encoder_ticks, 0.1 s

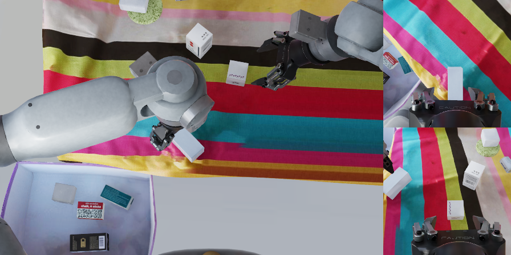R joints 36 50 -96 84 64 -15 -33, 520 -87 89, 10 50 -86, 98 -19 0, 71. L joints -10 -54 57 -107 -161 -24 -87, 379 74 95, 1 1 -100, 67 -75 0, 68. Camera 100 48 1222, 25 0 -97, 0 -100 0
2455,2616,950,3006,2778,1873,1671,71,1931,1430,2696,826,215,1775,1061,68

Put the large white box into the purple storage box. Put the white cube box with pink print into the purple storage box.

2449,2622,952,2996,2780,1877,1671,72,1931,1419,2696,833,216,1766,1060,67
